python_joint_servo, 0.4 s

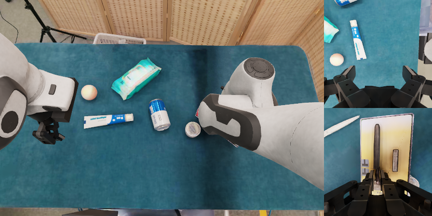R joints -5 3 8 -149 -1 151 81, 442 -234 99, 0 0 -100, -84 55 0, 11. L joints -1 -40 0 -154 -1 112 45, 326 241 302, -2 -2 -100, -100 1 2, 85. Camera 158 -26 858, 37 2 -93, 6 -100 0
right.servo_j([-0.089, 0.049, 0.131, -2.593, -0.013, 2.641, 1.409])
right.gripper.move(0.011)
left.servo_j([-0.017, -0.706, 0.005, -2.680, -0.018, 1.953, 0.785])
left.gripper.move(0.085)

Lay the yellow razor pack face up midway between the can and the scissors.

right.servo_j([-0.058, 0.185, 0.139, -2.441, -0.055, 2.621, 1.484])
right.gripper.move(0.000)
